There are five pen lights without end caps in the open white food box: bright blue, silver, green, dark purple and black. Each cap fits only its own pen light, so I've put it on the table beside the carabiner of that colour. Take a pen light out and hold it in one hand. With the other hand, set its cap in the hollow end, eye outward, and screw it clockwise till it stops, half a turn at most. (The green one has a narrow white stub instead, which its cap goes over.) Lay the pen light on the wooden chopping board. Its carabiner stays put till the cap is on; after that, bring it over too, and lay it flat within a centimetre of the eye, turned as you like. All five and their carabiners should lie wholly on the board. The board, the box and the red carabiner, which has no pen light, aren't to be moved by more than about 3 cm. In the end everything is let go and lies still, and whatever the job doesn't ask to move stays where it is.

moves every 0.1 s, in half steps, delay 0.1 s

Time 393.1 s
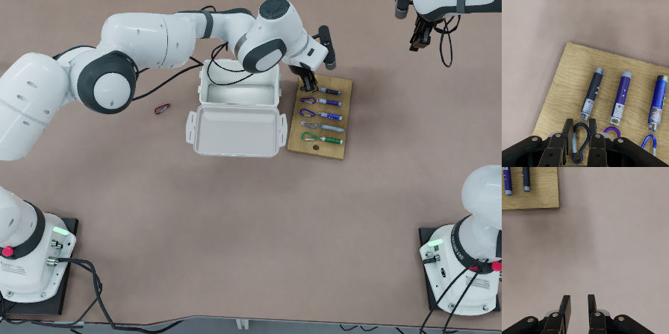C566 R612743452500600500520500598023e635619350 L547774438538592504509500400022e422682380

hold
L500502500
L500506500
L500506500
L500506500
L501506501
L501504501
L501502501501500499514
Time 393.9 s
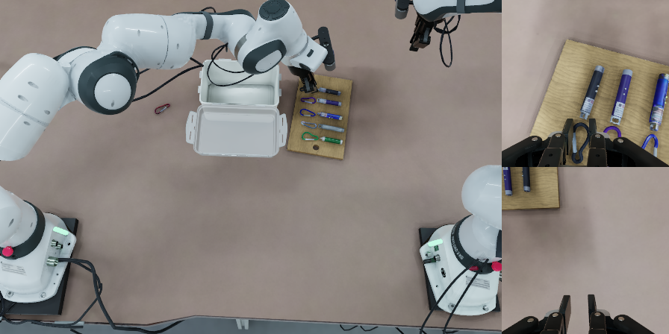C566 R612743452500600500520500598023e635619350 L547775438538592503510500400022e422682380

L501502501501500499510
L501502501501500499510
L501502501501500499505
hold
hold
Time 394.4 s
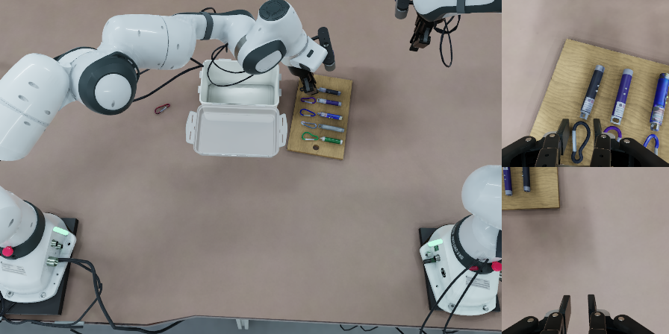C566 R612743452500600500520500598023e635619350 L547775438538593503510500400032e422682380

hold
hold
hold
hold
hold
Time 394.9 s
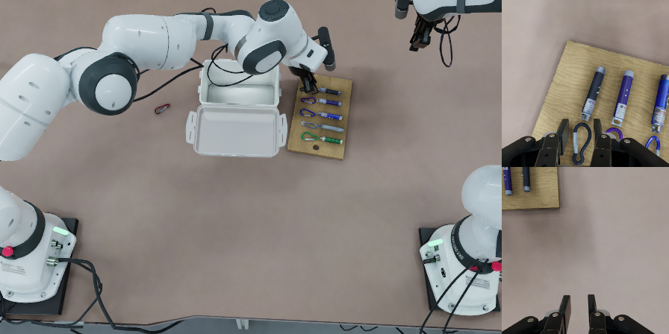C566 R612743452500600500520500598023e635619350 L547775439538592504510500400032e422682380

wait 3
L496482498
L495464497
L487424488500502503500
L480386478500506506500
L459366451499512511500
L435364424497518518500
